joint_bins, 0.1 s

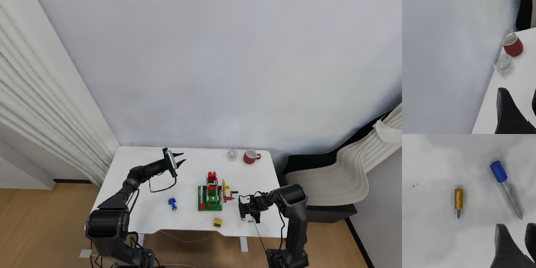R joints 16 119 -33 -81 9 3, 256 -260 59, 15 -11 -98, 98 10 14, 21. L joints 3 93 -53 81 -52 -21, 406 143 382, 58 -77 -27, -75 -38 -54, 24. Camera -63 62 1103, 66 -1 -75, 1 -100 2

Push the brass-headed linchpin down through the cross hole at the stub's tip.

139 131 123 159 140 106 54 128 128 128 128 128 128 63
